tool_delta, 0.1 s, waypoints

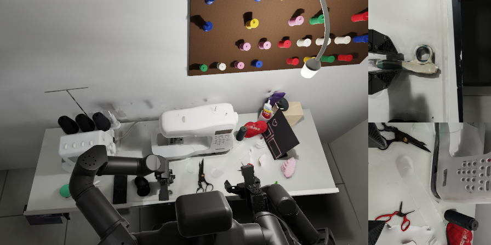R 256 1126 261, -10 83 55, 98 -1 19, 108. L -101 1278 279, 0 100 0, -100 0 -4, 27. Camera 1293, 0 89 45, 100 1 0

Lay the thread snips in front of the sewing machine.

L500500501500500500516
